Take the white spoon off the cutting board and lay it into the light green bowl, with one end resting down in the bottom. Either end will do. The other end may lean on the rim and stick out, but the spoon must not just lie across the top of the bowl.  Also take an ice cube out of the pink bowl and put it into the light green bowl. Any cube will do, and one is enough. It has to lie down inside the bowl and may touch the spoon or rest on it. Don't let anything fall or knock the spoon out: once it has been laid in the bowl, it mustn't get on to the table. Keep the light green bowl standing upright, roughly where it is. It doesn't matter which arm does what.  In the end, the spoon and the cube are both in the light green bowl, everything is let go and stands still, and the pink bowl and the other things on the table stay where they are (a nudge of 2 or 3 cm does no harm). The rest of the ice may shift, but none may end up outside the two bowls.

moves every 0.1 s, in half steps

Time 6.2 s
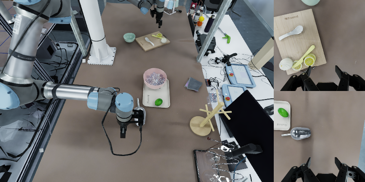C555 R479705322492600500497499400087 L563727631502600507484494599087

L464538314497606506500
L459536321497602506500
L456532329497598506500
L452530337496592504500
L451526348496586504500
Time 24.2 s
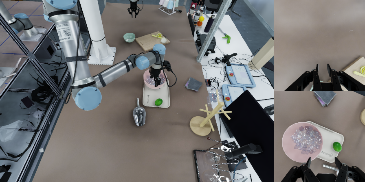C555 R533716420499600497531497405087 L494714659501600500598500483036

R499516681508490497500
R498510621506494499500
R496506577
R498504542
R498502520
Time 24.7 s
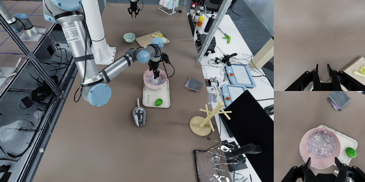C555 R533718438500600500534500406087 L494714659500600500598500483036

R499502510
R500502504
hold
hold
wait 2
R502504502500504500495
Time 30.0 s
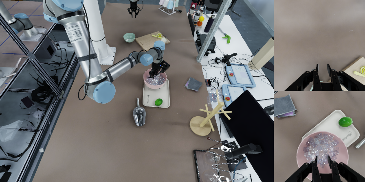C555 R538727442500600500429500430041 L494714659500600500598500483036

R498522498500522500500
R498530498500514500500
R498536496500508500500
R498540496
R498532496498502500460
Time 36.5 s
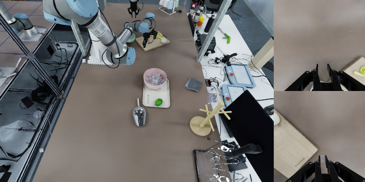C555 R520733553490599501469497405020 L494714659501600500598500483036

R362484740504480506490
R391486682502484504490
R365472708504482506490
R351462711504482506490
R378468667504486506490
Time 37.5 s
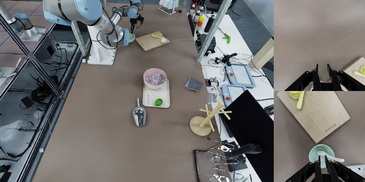C555 R489726600485599502482500402020 L494714659501600500598500483036

R485498513
R491500507
R494500504
R496500502
hold
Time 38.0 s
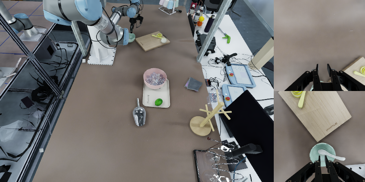C555 R487725601485599502483500401020 L494714659501600500598500483036

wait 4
R502512498
R504524496
R506532496
R505540494
R505546494
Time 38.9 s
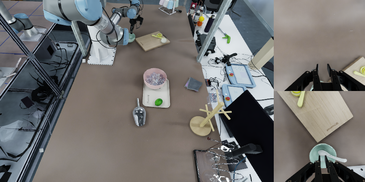C555 R488728602485599503483500401020 L494714659501600500598500483036

R505550492
R503552492
R503550492
R501550494
R501550494
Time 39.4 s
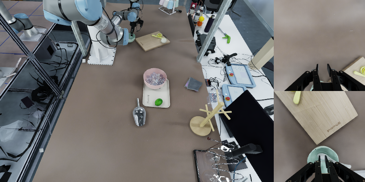C555 R488735601485599503483500401020 L494714659501600500598500483036

R500552496
R500540496
R500536498
R500532500
R500530502
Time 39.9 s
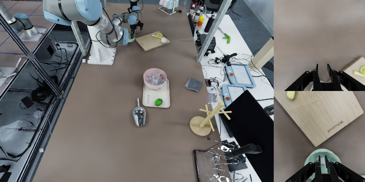C555 R488741600485599502483500401020 L494714659501600500598500483036

R500530502
R500524502500502500514
R500516500500502500514
R500508500500500500514
R500504500500500500514
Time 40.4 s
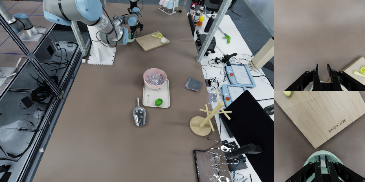C555 R489745600485599502483500402026 L494714659501600500598500483036

R500502500500500500514
hold
hold
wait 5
R500488500
R500476500
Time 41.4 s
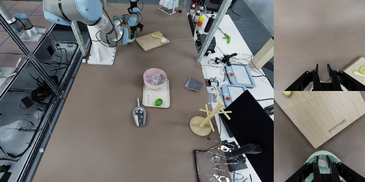C555 R488744600485599502483500402034 L494714659501600500598500483036

R500464500
R500464498
R502464496500500500505
R502462496500500500505
R504458496500500500505
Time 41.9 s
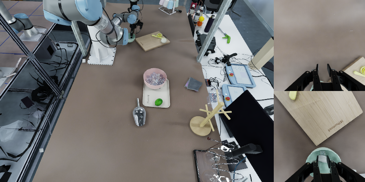C555 R488739601485599503483500401034 L494714659501600500598500483036

R506456496500500500505
R505454494
R505452494
R503456494
R503456494498500500531
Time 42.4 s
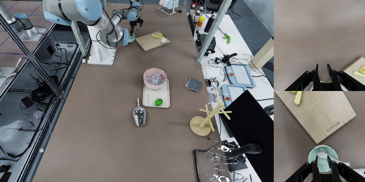C555 R488732601485599503483500401038 L494714659501600500598500483036

R503456494498500500531
R504454496498500500531
R506452496500500500531
R506450498500502500524
R506450499500502500510
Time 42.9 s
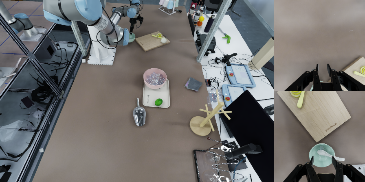C555 R488725600485599502483500401070 L494714659501600500598500483036

R504462500
R504474500
R504484500
R504490498
R504494498
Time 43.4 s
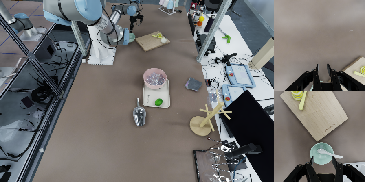C555 R488721601485599502482499402070 L494714659501600500598500483036

R504498498
hold
hold
R500504500
R500504500
R498504500
R498504498
R498504500
R498502500
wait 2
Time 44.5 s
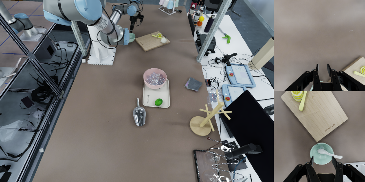C555 R489721600485599502482499402070 L494714659501600500598500483036

hold
hold
hold
hold
hold
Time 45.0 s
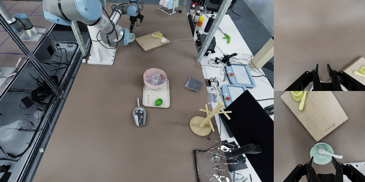C555 R488721600485599502482499402070 L494714659501600500598500483036

hold
hold
hold
hold
hold
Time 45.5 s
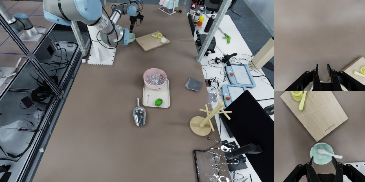C555 R488721600485599502482499402070 L494714659501600500598500483036

done
